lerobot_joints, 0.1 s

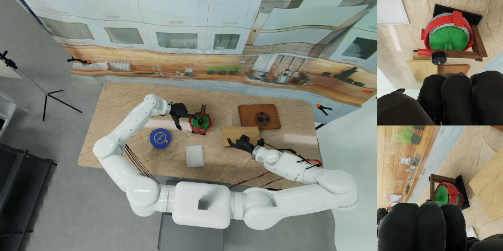R joints 55 -25 -100 -123 -112 24 -5, 402 -233 234, 82 -9 -56, -12 -99 -1, 89, tips -67 -87 182, -54 -211 202, -24 -119 108, -11 -113 98, 0 -120 88. L joints 20 -39 -13 -84 22 -47 -20, 457 109 254, -32 -17 -93, 62 -78 -7, 89, tips -88 98 193, -75 209 191, -32 128 106, -16 126 95, -5 130 83. Camera -38 54 1332, 40 2 -92, 9 -100 1
{"right_j1.pos": 55.0, "right_j2.pos": -25.4, "right_j3.pos": -100.2, "right_j4.pos": -123.2, "right_j5.pos": -112.2, "right_j6.pos": 24.2, "right_j7.pos": -5.3, "right_grip.pos": 95, "right_thumb_x.pos": -66.9, "right_thumb_y.pos": -86.5, "right_thumb_z.pos": 182.5, "right_index_x.pos": -54.1, "right_index_y.pos": -211.5, "right_index_z.pos": 201.6, "right_middle_x.pos": -24.1, "right_middle_y.pos": -118.8, "right_middle_z.pos": 108.2, "right_ring_x.pos": -11.1, "right_ring_y.pos": -113.1, "right_ring_z.pos": 98.1, "right_little_x.pos": 0.0, "right_little_y.pos": -120.1, "right_little_z.pos": 88.2, "left_j1.pos": 20.1, "left_j2.pos": -38.7, "left_j3.pos": -13.1, "left_j4.pos": -84.0, "left_j5.pos": 21.5, "left_j6.pos": -47.4, "left_j7.pos": -20.3, "left_grip.pos": 97, "left_thumb_x.pos": -88.3, "left_thumb_y.pos": 97.9, "left_thumb_z.pos": 193.0, "left_index_x.pos": -75.1, "left_index_y.pos": 208.6, "left_index_z.pos": 190.8, "left_middle_x.pos": -32.1, "left_middle_y.pos": 128.0, "left_middle_z.pos": 105.6, "left_ring_x.pos": -15.7, "left_ring_y.pos": 126.0, "left_ring_z.pos": 95.0, "left_little_x.pos": -5.2, "left_little_y.pos": 130.3, "left_little_z.pos": 83.2}

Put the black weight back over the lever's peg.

{"right_j1.pos": 55.0, "right_j2.pos": -25.4, "right_j3.pos": -100.2, "right_j4.pos": -123.2, "right_j5.pos": -112.2, "right_j6.pos": 24.2, "right_j7.pos": -5.3, "right_grip.pos": 97, "right_thumb_x.pos": -66.6, "right_thumb_y.pos": -86.7, "right_thumb_z.pos": 182.6, "right_index_x.pos": -53.7, "right_index_y.pos": -211.1, "right_index_z.pos": 201.8, "right_middle_x.pos": -24.1, "right_middle_y.pos": -118.8, "right_middle_z.pos": 108.2, "right_ring_x.pos": -11.1, "right_ring_y.pos": -113.1, "right_ring_z.pos": 98.1, "right_little_x.pos": 0.0, "right_little_y.pos": -120.1, "right_little_z.pos": 88.2, "left_j1.pos": 20.2, "left_j2.pos": -35.6, "left_j3.pos": -13.4, "left_j4.pos": -86.0, "left_j5.pos": 21.1, "left_j6.pos": -48.2, "left_j7.pos": -20.0, "left_grip.pos": 100, "left_thumb_x.pos": -88.3, "left_thumb_y.pos": 97.9, "left_thumb_z.pos": 193.0, "left_index_x.pos": -75.1, "left_index_y.pos": 208.6, "left_index_z.pos": 190.8, "left_middle_x.pos": -32.1, "left_middle_y.pos": 128.0, "left_middle_z.pos": 105.6, "left_ring_x.pos": -15.7, "left_ring_y.pos": 126.0, "left_ring_z.pos": 95.0, "left_little_x.pos": -5.2, "left_little_y.pos": 130.3, "left_little_z.pos": 83.2}
